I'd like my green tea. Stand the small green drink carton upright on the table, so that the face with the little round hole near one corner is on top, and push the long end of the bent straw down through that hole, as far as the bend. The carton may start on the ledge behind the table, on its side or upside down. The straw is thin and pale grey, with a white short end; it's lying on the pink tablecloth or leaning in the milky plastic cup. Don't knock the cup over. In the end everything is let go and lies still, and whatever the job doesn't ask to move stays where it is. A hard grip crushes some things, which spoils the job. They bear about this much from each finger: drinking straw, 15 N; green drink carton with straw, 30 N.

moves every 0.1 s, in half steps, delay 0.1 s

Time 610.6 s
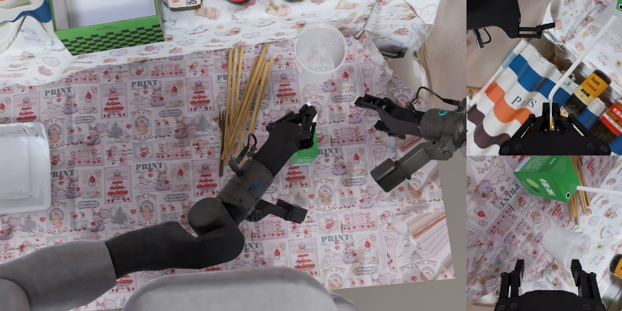C577 R562792336446576537438435544063e621690254 L534764332561518577433564538004e423727253

L511508506507502505500
L511506506509502505500
L510502503508502503500
L506502499
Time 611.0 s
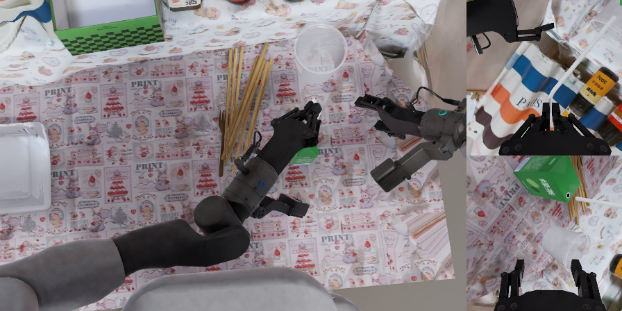C577 R562792336446576537438435544063e621690254 L536765333561514578432559543004e426728253

L503502496
hold
L503502496
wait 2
L500506500498500502500
L498512502
L498514502496500501500
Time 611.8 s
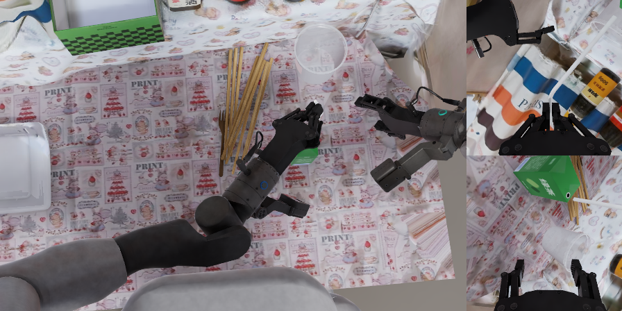C577 R562792336446576537438435544063e621690254 L537766333562514578431558544004e426728253

L498512502
L498504502
hold
hold
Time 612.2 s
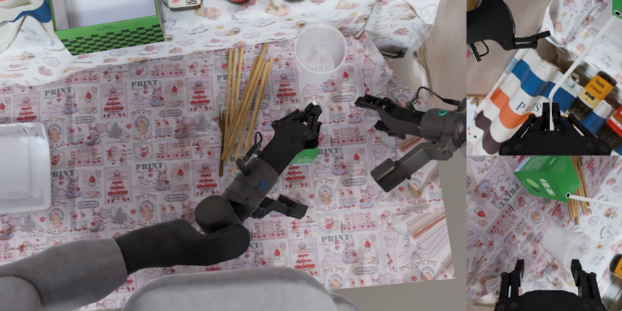C577 R562792336446576537438435544063e621690254 L536768333562516577431558543004e427728253

hold
L498506502
L498512502
L498514502
L500514500
L500524500
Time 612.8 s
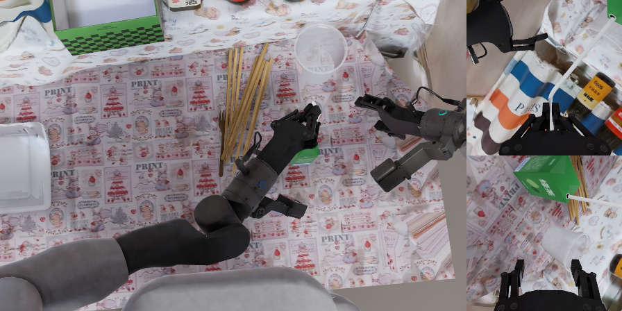C577 R562792336446576537438435544063e621690254 L536770333562516577431558543004e427728253

L500530500
L500546500
L500556498
L498560498
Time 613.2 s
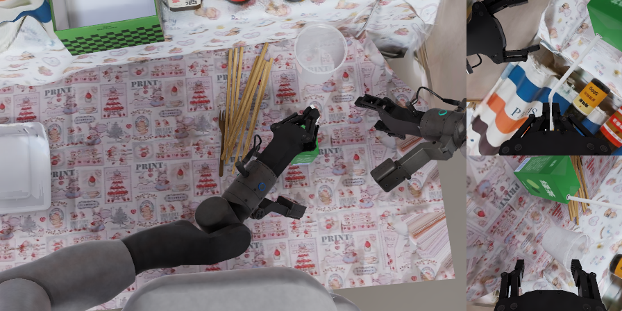C577 R562792336446576537438435544063e621690254 L536776334562515577432558543004e431729252

L498556500
L498538500
L498532500
L498530500
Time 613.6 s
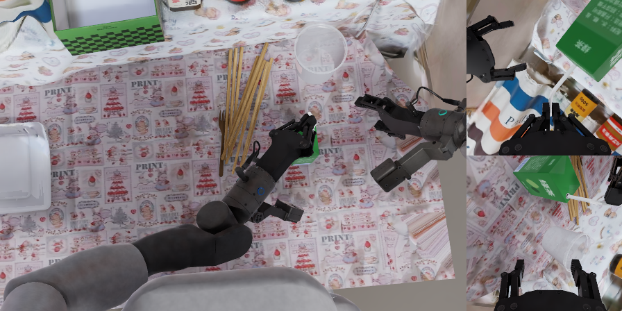C577 R562792336446576537438435544063e621690254 L536785333562516577431558543004e436730251

L498530500
L498524500
L500516500
L500514500
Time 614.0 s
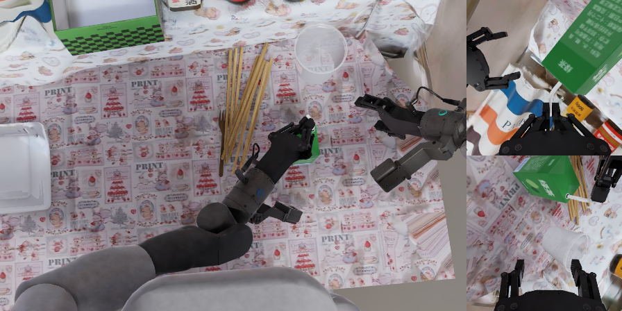C577 R562792336446576537438435544063e621690254 L536790333562516577431558543004e440731251

L500514500
L498512500
L498512500
L498514500
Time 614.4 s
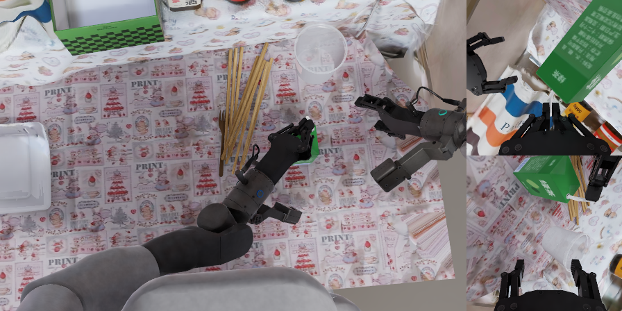C577 R562792336446576537438435544063e621690254 L536792333562516577431558543004e442731250

L498512500
L498508500
L500504498
L498504498
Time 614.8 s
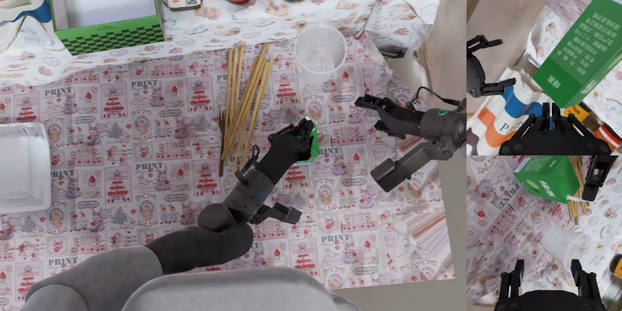C577 R562792336446576537438435544063e621690254 L536793334562515577431558543004e444731250

L498504498
L498504498
L498504500
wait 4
L498504500
L498506500
L498506500
L498504498
L498504498
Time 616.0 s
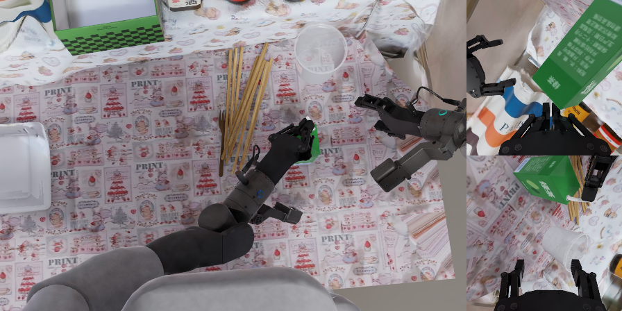C577 R562792336446576537438435544063e621690254 L537794334562515577431559543004e444731250

L498504498
L496504497
L498504498
L498504500
L498504500
L498504500
L498504500
L498504500
L498504500
L498504500
L498504500498500502520
L498504500498500502520
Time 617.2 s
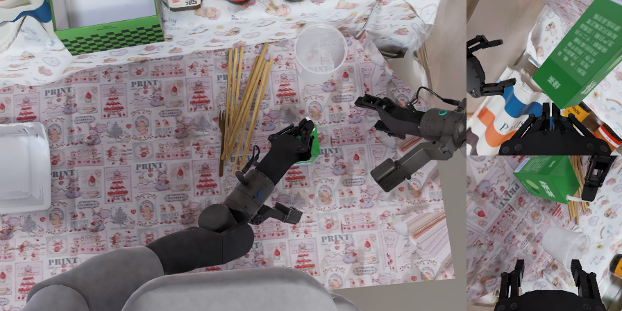C577 R562792336446576537438435544063e621690254 L537794334562515577431559543004e444731250

L502494500502500500514
L508490501
L508492501
L504494501
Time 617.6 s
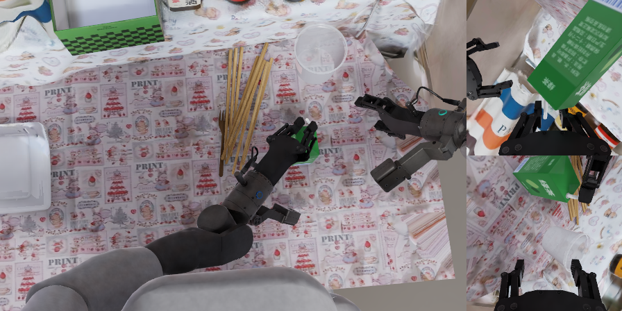C577 R562792336446576537438435544063e621690254 L536795333561517578430558542023e444731250

L502496500
L484492482
L469488465
L476494468
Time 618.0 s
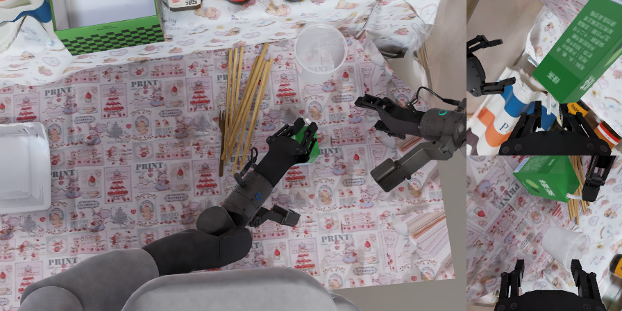C577 R562792336446576537438435544063e621690254 L534793331561516578430558543023e440731249

L472474458
L458450443
L468468457
L493488481
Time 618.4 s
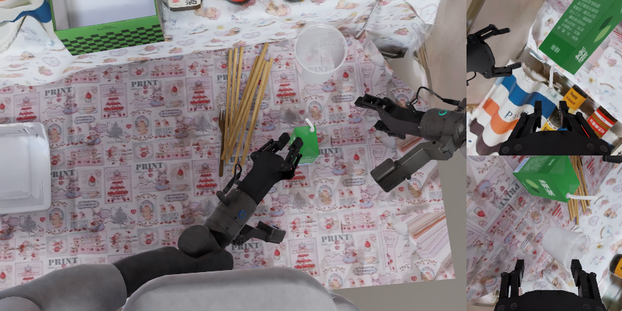C577 R562792336446576537438435544063e621690254 L527788323561517578430558542023e428731246

L501496496
hold
hold
hold
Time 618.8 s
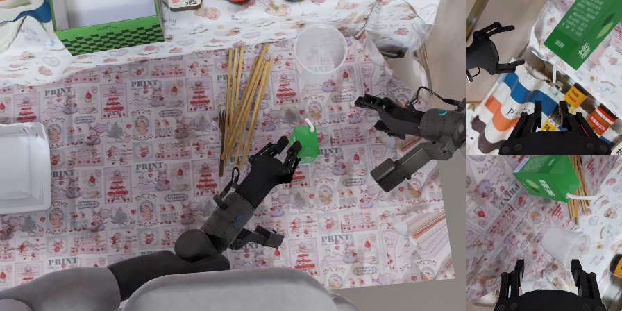C577 R562792336446576537438435544063e621690254 L527786322561516577431558543023e425730245

hold
hold
hold
hold
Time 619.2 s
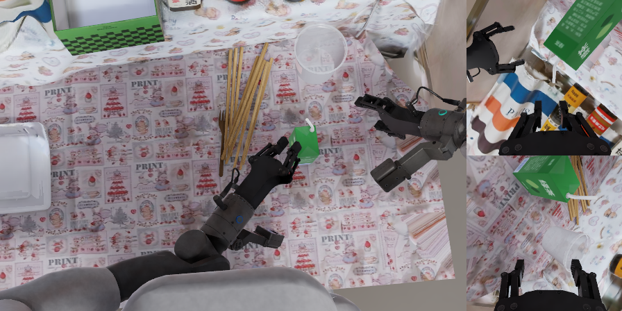C577 R562792336446576537438435544063e621690254 L527787322561516577431558542023e425731245

hold
hold
hold
hold
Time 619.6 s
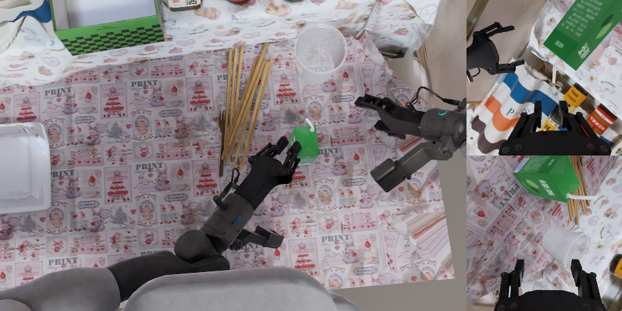C577 R562792336446576537438435544063e621690254 L527787322561516577431558542023e425731245

hold
hold
hold
hold
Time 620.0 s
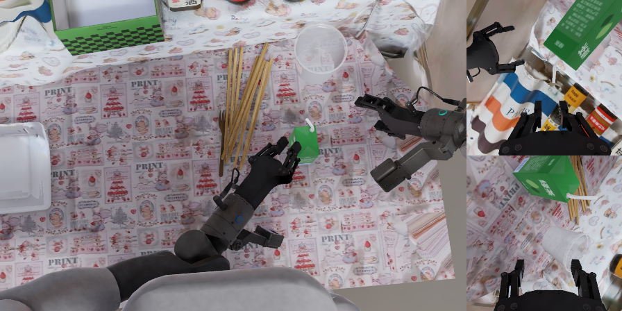C577 R562792336446576537438435544063e621690254 L527787322561516577431558542023e425731245

done
